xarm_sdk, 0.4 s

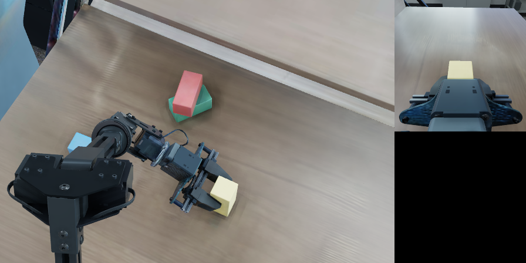R 314 -15 44, 1 -90 -44, -100 -2 1, 29. Camera 10 -139 851, 41 21 -89, 45 -90 0
arm.set_servo_cartesian([314.0, -15.2, 43.9, 178.3, -63.7, -87.5])
arm.set_gripper_position(463)

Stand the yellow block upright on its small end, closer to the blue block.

arm.set_servo_cartesian([314.2, -16.2, 41.0, 179.2, -63.4, -88.0])
arm.set_gripper_position(0)
